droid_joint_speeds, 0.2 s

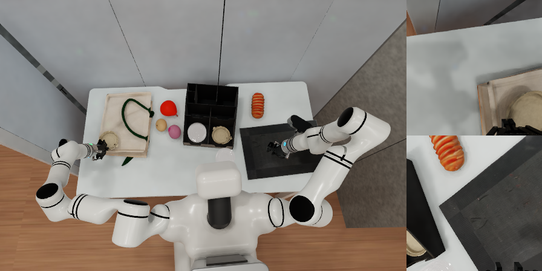R joints 87 51 -41 108 55 7 -54, 283 -269 130, 13 22 -97, -50 -83 -26, 22. L joints -15 -56 -48 -61 -112 41 125, 346 496 89, 33 -8 -94, 92 -19 34, 4. Camera -40 37 1278, 34 0 -94, -4 -100 -1

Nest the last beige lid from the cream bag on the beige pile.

[0.00, 0.00, 0.00, 0.00, 0.00, 0.00, 0.00, 0.64, -0.03, 0.37, 0.21, -0.83, 0.32, -0.26, -0.86, 1.00]
